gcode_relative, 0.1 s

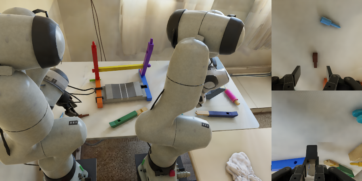R 367 -335 49, 14 68 -72, -98 21 0, 17. L 319 183 70, 9 -37 -93, 97 24 0, 58. Camera -317 -1 922, 66 -13 -74, -12 -99 7

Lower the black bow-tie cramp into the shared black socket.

T1 G91 G1 X9.4 Y10.1 Z4.4 A-0.8 B0.4 C1.4 S0.0
T2 G91 G1 X0.0 Y0.0 Z0.0 A0.0 B0.0 C0.0 S58.0
